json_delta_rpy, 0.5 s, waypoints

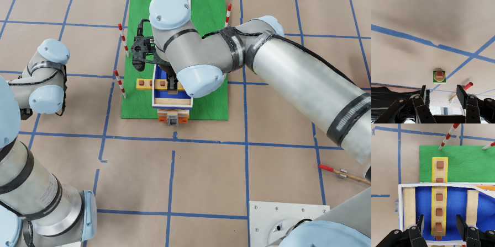R 428 3 204, 14 2 -99, 99 3 14, 59. L 369 522 66, -25 66 -71, -94 -35 0, 59. Camera -4 -44 900, 39 1 -92, 5 -100 1

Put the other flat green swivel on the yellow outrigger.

{"right": {"position": {"x": 0.1, "y": 0.7, "z": 4.5}, "rotation": {"roll": 0.1, "pitch": -0.3, "yaw": 0.0}}, "left": {"position": {"x": -0.2, "y": 0.0, "z": -0.1}, "grip": 0.68}}
